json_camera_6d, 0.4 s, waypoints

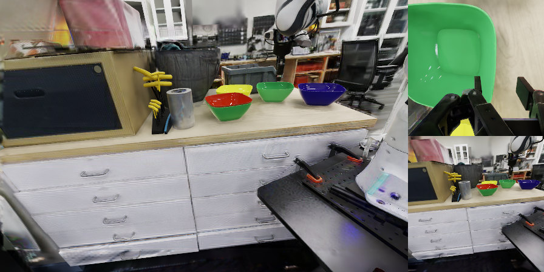R 371 -297 824, 18 69 70, -27 72 -64, 46. Camera 308, -8 -88 -47
{"arm": {"position": [0.371, -0.297, 0.824], "rotation": [0.946, 0.069, -0.315, -0.266, 0.720, -0.641], "gripper": 0.046}}

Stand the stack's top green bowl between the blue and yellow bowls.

{"arm": {"position": [0.362, -0.322, 0.793], "rotation": [0.949, 0.078, -0.307, -0.269, 0.711, -0.650], "gripper": 0.070}}
